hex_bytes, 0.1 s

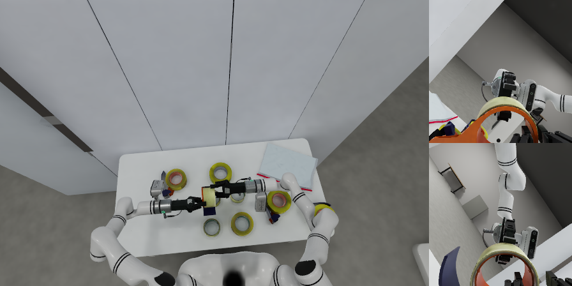R -22 1031 286, -99 -4 -10, -2 -85 53, 31. L -61 1036 234, 100 3 9, 8 -70 -70, 9. Camera 1397, -1 90 45, 100 2 0

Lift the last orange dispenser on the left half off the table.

7FC7FE7F380080080095A800800800800800800FFF
